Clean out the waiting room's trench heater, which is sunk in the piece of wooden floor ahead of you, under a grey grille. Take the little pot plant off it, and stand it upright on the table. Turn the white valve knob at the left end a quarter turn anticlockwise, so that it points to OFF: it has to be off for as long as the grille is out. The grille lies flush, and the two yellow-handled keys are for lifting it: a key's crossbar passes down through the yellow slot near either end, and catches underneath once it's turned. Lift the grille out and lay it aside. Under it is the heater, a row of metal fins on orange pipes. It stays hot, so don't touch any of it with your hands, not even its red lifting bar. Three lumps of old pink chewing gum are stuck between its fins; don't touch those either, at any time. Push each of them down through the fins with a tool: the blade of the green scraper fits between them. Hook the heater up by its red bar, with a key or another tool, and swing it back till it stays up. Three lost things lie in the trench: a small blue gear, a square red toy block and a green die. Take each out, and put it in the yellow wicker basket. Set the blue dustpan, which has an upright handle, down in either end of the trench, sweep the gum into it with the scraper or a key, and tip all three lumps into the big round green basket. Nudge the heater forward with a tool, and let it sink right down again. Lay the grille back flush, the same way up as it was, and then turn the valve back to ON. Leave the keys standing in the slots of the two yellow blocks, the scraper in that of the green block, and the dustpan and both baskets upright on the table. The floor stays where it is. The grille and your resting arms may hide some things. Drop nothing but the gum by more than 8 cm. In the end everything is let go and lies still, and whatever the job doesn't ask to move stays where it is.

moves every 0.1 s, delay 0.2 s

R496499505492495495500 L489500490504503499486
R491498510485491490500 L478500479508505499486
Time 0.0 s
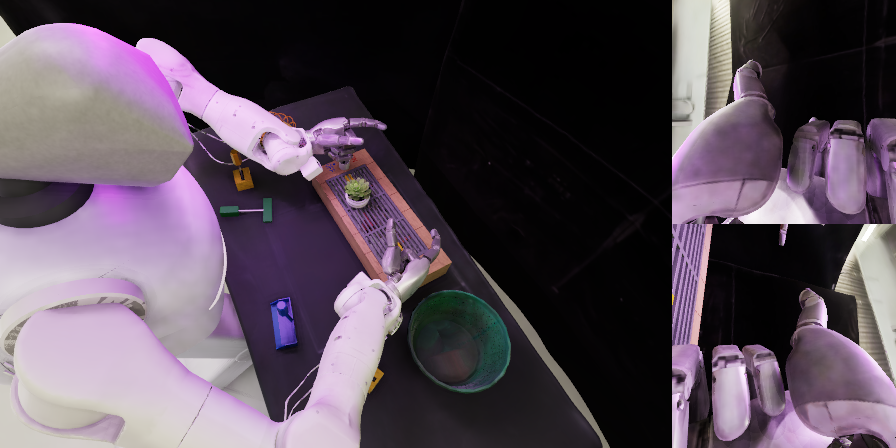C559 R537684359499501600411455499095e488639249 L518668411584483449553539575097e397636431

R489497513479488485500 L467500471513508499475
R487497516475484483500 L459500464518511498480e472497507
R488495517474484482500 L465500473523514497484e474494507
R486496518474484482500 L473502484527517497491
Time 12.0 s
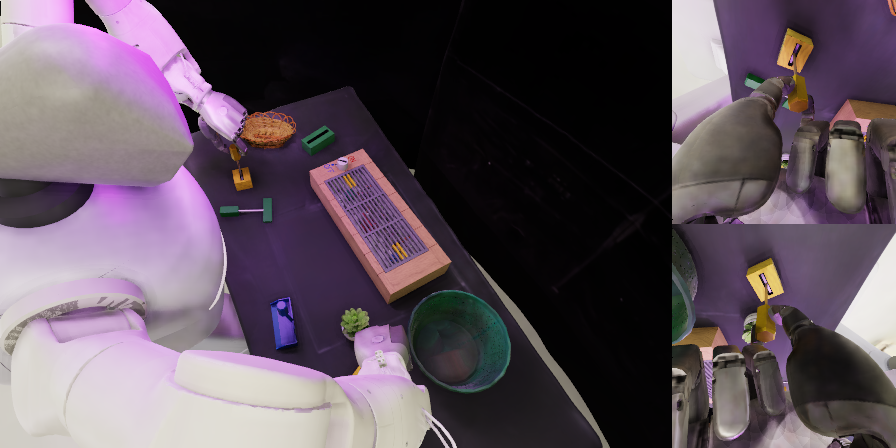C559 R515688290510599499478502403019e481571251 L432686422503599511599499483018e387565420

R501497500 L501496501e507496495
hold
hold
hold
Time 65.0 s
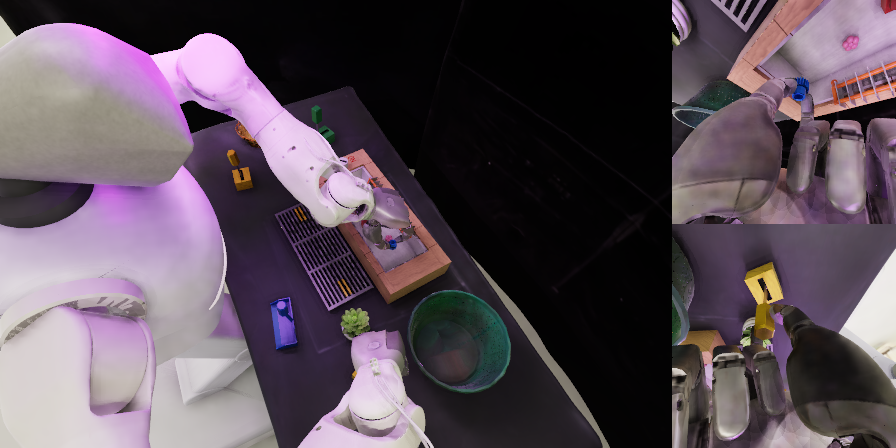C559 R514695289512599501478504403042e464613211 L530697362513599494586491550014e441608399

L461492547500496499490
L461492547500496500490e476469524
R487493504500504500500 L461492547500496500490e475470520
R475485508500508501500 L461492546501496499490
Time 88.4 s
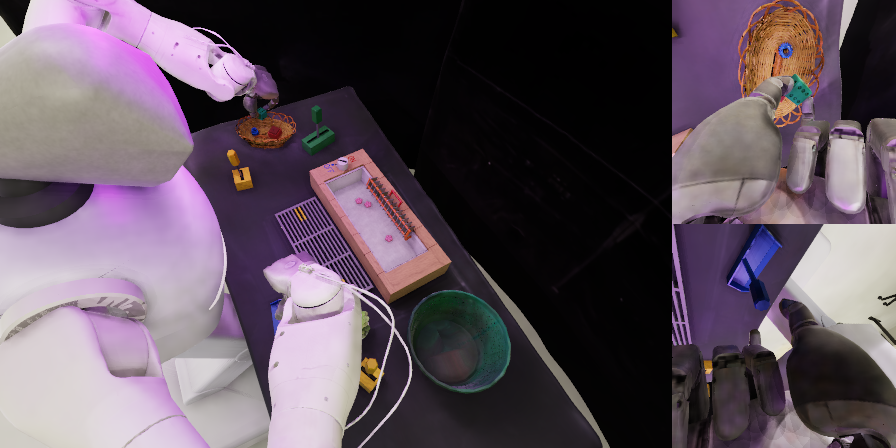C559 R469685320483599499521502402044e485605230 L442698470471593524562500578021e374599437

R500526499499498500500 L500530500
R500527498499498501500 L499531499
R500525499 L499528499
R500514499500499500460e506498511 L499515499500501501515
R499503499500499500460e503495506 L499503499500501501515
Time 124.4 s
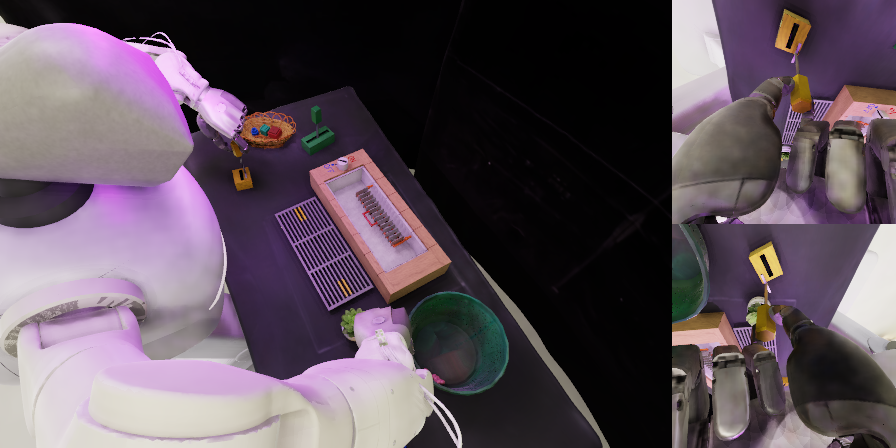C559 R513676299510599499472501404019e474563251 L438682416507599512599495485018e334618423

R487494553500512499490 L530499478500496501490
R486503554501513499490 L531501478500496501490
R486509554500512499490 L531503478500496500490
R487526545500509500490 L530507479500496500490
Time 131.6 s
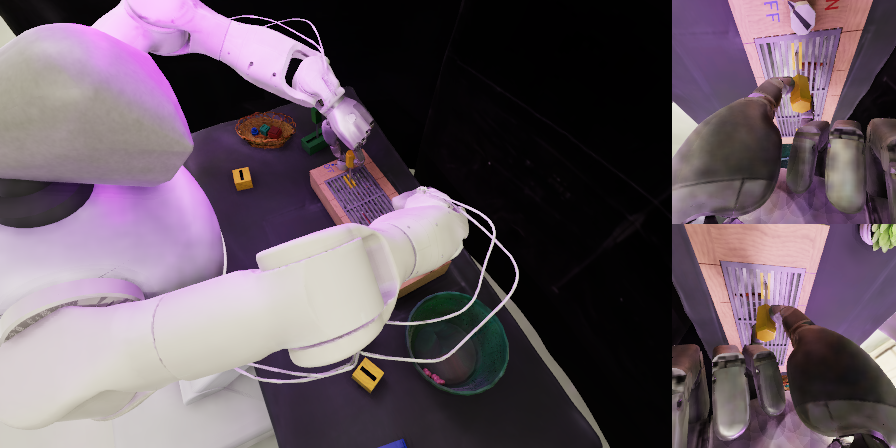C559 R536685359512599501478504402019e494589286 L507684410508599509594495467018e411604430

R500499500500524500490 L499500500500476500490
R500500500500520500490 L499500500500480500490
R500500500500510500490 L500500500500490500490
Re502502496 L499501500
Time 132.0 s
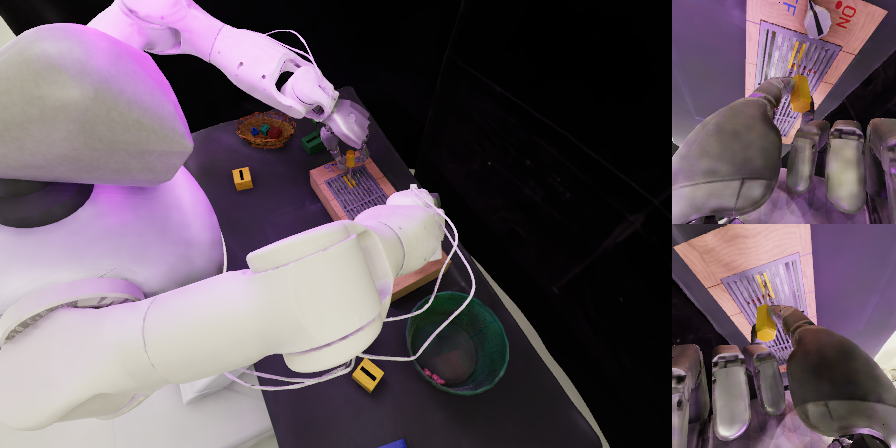C559 R536685359511599497444504417019e493586284 L508684411505599512600495504018e409604431

R500490500e500497493 L499492500
R500480500 L500482500
R498468494 L496470502
R496461487500498500490 L491462502
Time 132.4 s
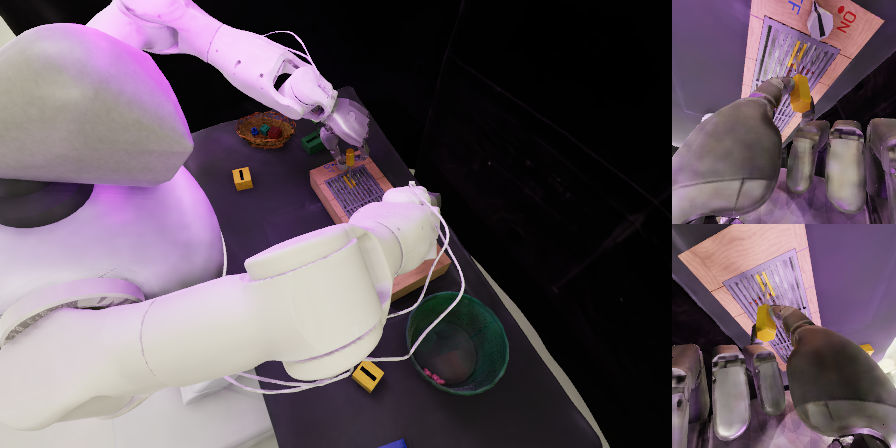C559 R536680359511599496443503418019e492583280 L508680411504599512600495505018e406602432

R490476465501495500490 L470475508500502500490
R483494445501493500490 L449492513500504500490
R482498441500493501490 L443498516500504500490
R482498442500492500490 L444499515500504500490
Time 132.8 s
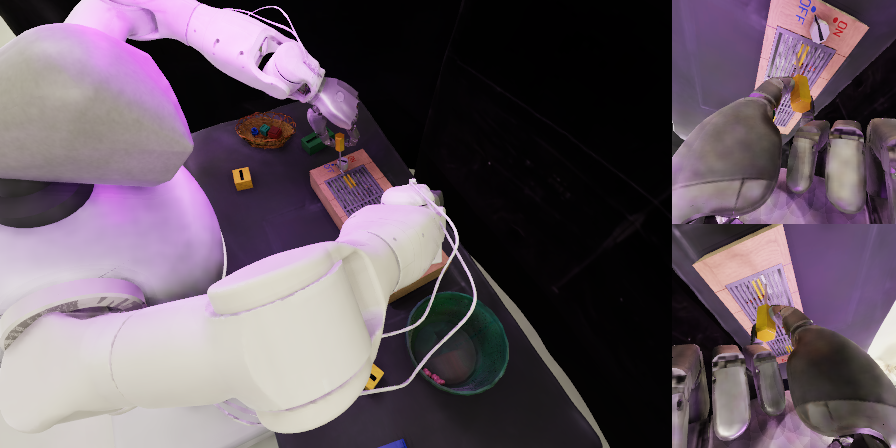C559 R531671344512599497449504414019e487576267 L495670413505599512600495502018e393599435

R482498443501492500490e483501442 L446502512500503500490
R482498443501492501490e479508440 L447505510500503500490
R483505445501493501490 L449510508499504500490
R484511448501493500490 L451514506499503500490
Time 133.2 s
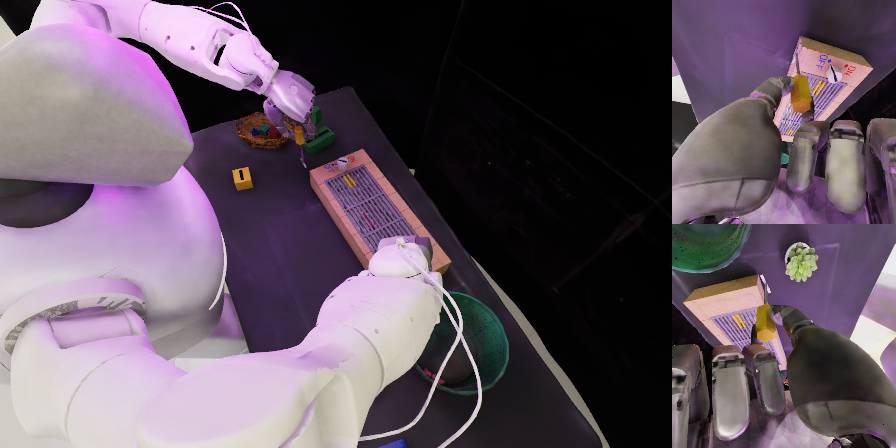C559 R523671317511599498461503408019e480574244 L471671418505599512600495495018e368603437

R486520453501493500490 L452515504500503500490
R488527458501493500490 L452516504500503500490
R490525467501494500490 L453516504500503500490
R492521474500496500490e502495506 L452516503500503500490
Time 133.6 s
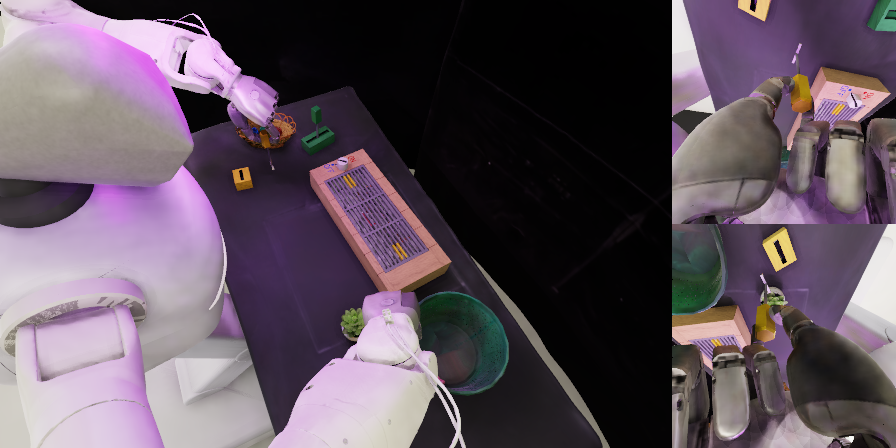C559 R517679296512599500471503404019e474577230 L449677420506599511599495489018e345613430

R496511486e505487516 L460514502499502500490
R500502496 L469512502499501500490
L484506501e488494490
Re502496506 L496501500e498490500
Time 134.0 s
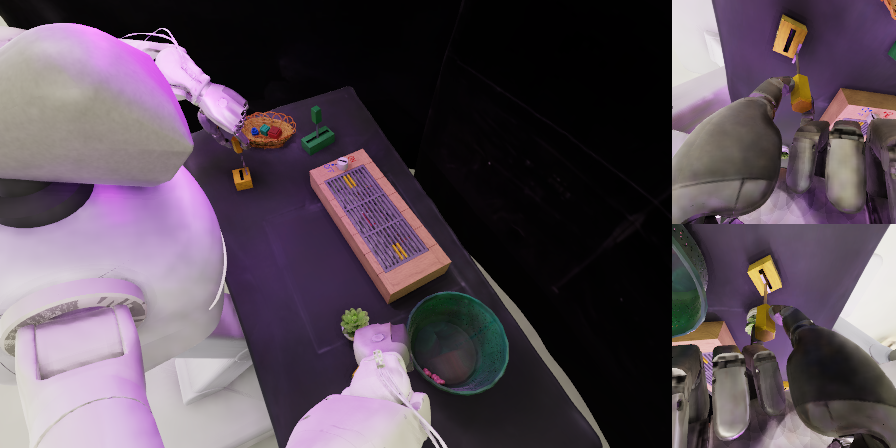C559 R515685289512599500474503403019e474576231 L432684421506599511599495485018e330621420

Re502496506
hold
hold
hold
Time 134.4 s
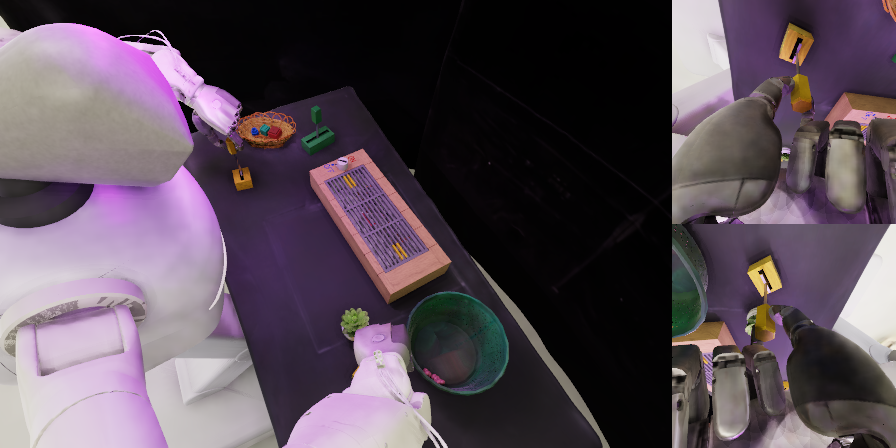C559 R515685289512599500474503403019e474576232 L431684421506599511599495485018e328620419

R500505501501499500490 L500506500
R500511501501498501490 L500511500500502500490
R499515500500498501490e513502515 L500515501
R499518500500498500490e515502518 L500518500e510486511
R499517500 L499517500e511484511
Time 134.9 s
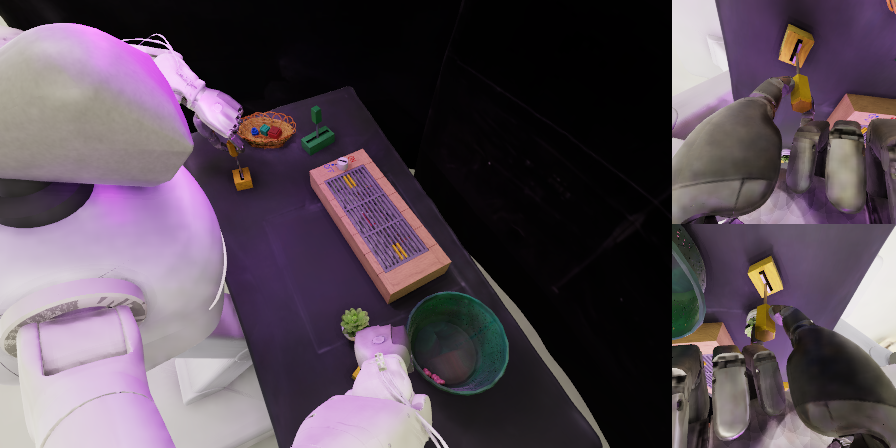C559 R515689290511599502476504403019e477578234 L431688421507599510598495483018e330618420

R499515500 L498517499
R500508500 L500509500
R500502500 L500502500
hold
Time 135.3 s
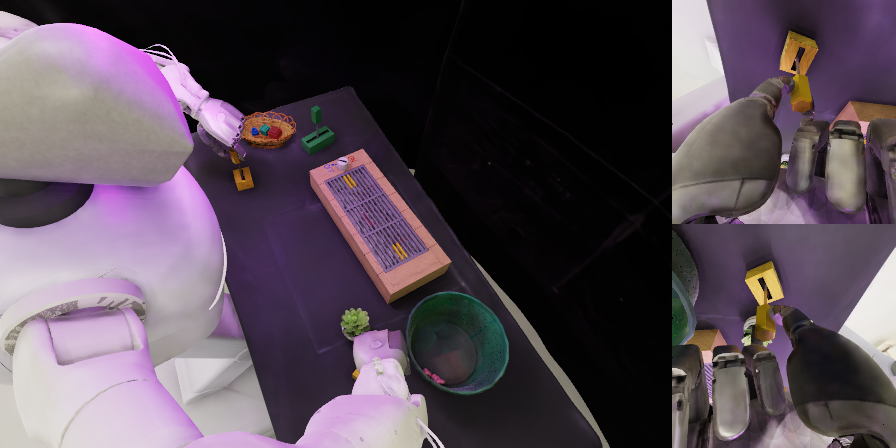C559 R515695290511599501477504403019e481580237 L431694421507599510598495483018e333615423

hold
R500500500500499500531 L499500500500500500531
R500500500500499500531 L499500500500500500531
R499500500500500500522 L500500500500501501521
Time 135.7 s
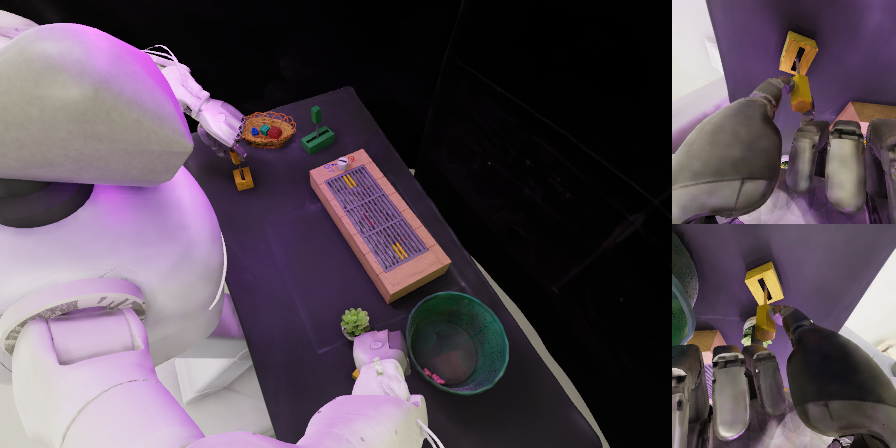C559 R515695290511599502478504403022e481580237 L431694421507599510598495483022e333615423

hold
hold
hold
hold
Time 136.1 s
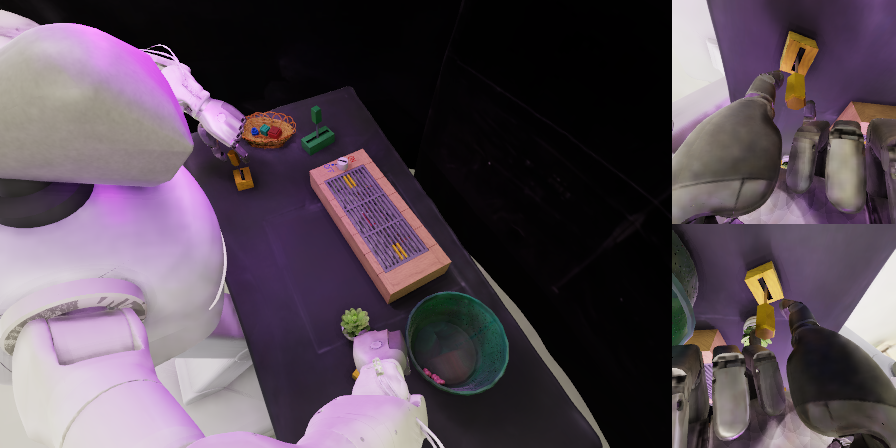C559 R515695290511599502478504403044e479578237 L431694421506599510598496483044e332615423

R500485500 L500487500
R500470500 L500473500
R504459499500500500509 L505463501500498500500
R508453498500500500509e480464515 L510457501501497500500
R512459497500500499519e486467524 L532476501504492503500e527490521
R515467495499499499516 L553498501507487506500e557486540
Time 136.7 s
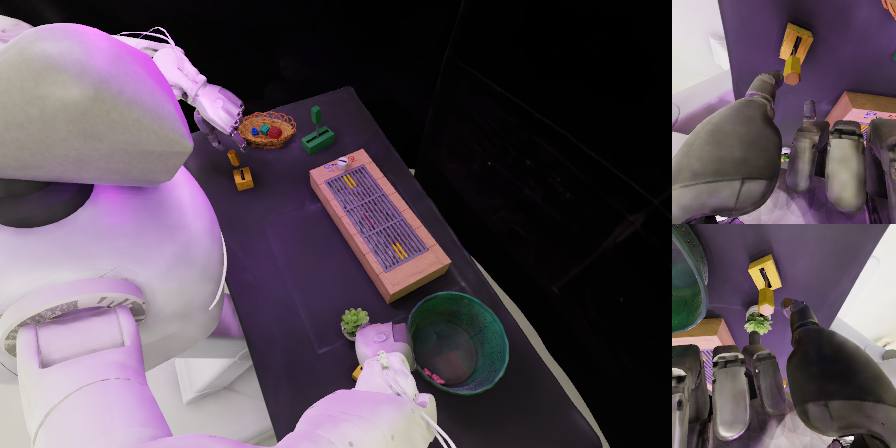C559 R516678289511599502477505403052e474570238 L433678421505599511599497485044e335615424

R509483497499499500508 L557506497507488507500
R502497500e502491520 L558506498507488506500
Re503492521 L558508499507487506500
L558509498507487506500
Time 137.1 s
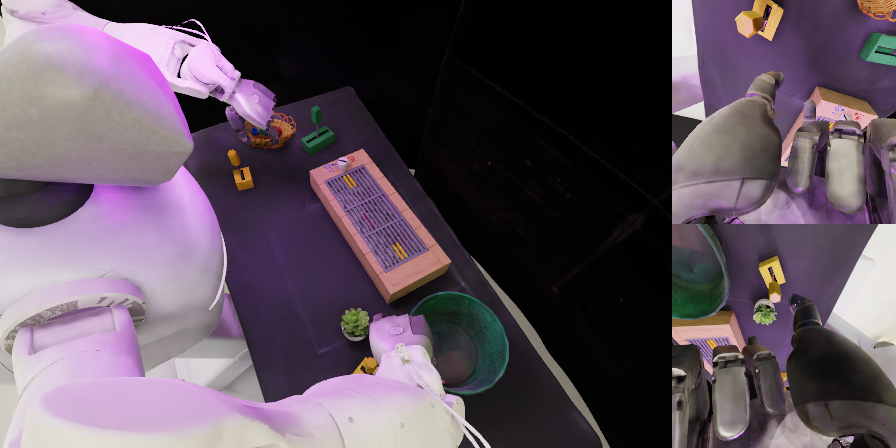C559 R520670288511599502478504403067e471562246 L457679423492597521600506507044e359611435

L558512498507488506500
L557514498507488506500
Re501497510 L556517498507487506500e576504482
Re501496512 L555519498507487506500e574506473
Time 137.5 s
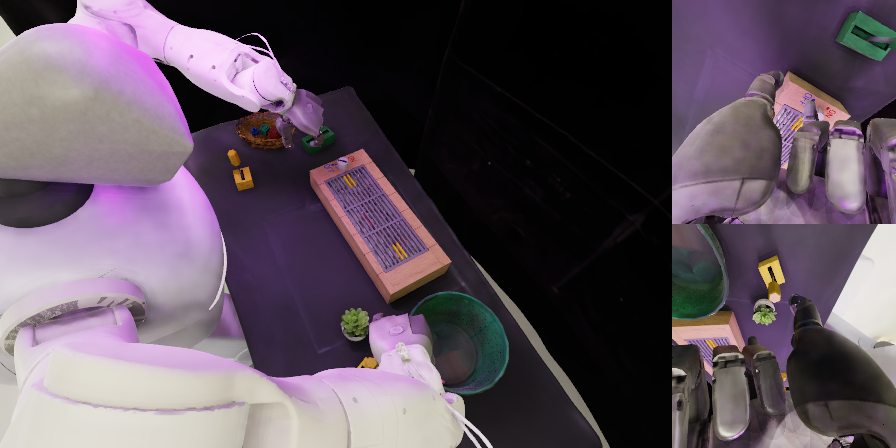C559 R520670288511599501478504403067e471560251 L483684424478593528595513529044e392612436

L545514498506490505500
L534511496504493504500
L517506498502496502500
L503502497
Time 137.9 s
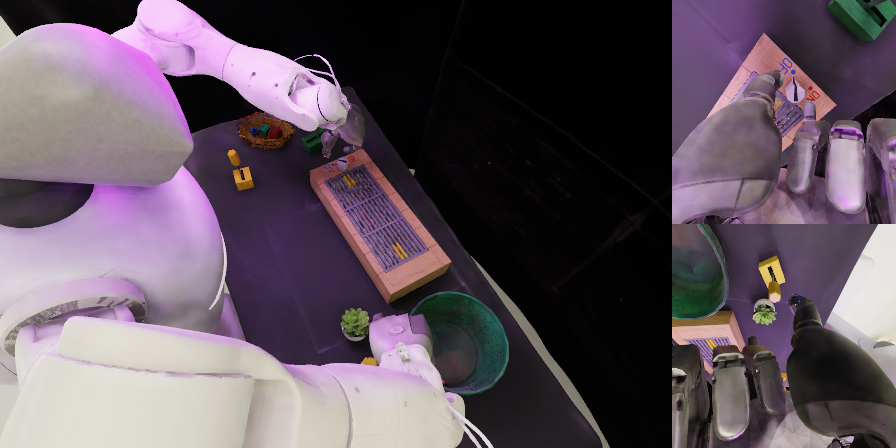C559 R520670288511599501478504403067e472560253 L502691424466589532587517546044e415614428

hold
hold
hold
L500512501
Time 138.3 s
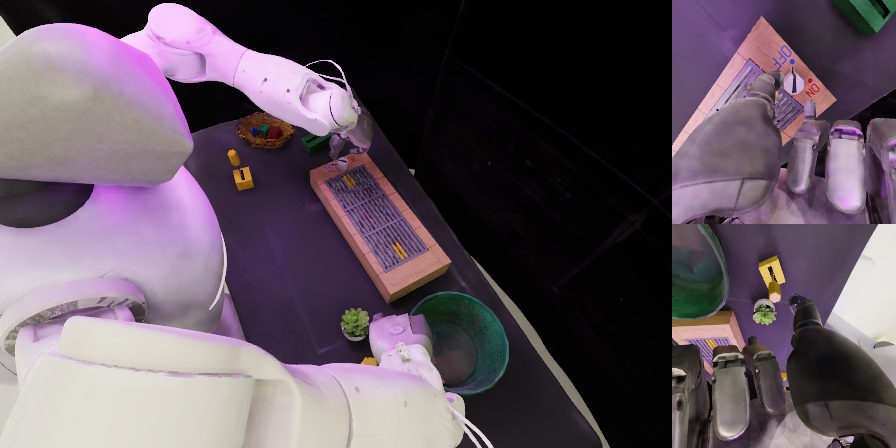C559 R520670288511599501478504403067e472560253 L503691424465588532587517546044e419616425

L500523501
L500525500
L500522500
L500512499500501500480
L500503499500501500480
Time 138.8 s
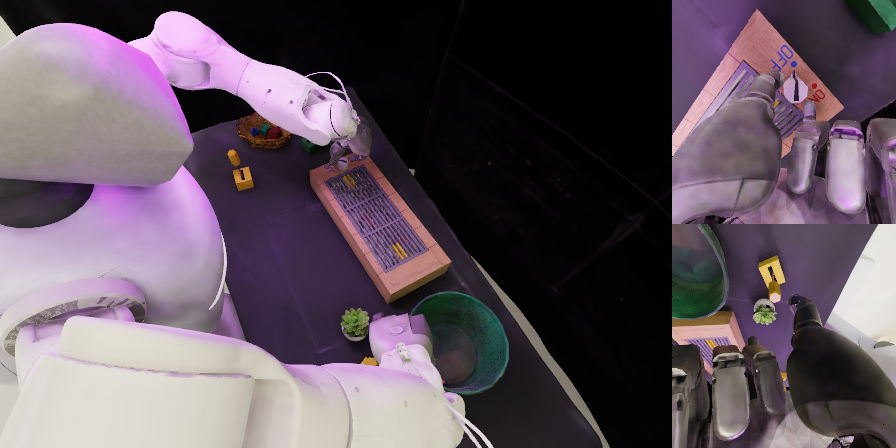C559 R520670288511599501478504403067e472560253 L503701424465588532587517547044e421619423

L501500500501500500494
hold
hold
hold
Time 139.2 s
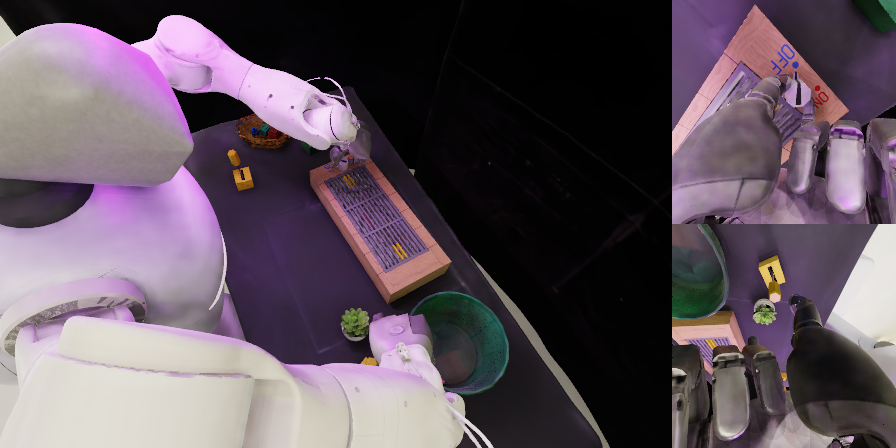C559 R520670288511599501478504403067e472560253 L503702424465588532587517546027e421620423

hold
L500500500499508499500
L500500500499515499500
L500500500500519500500
L500500500500521500500
L500500500500522500500
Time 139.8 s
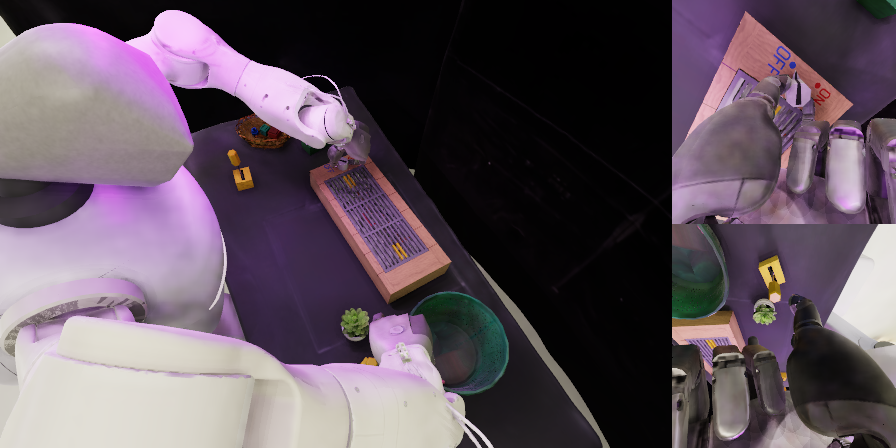C559 R520670288511599501478504403067e472560253 L503702424473588538594517528027e419617425

L500500500500522500500
L501500500500522500500
L501500500500522500500
L501500500500522500500
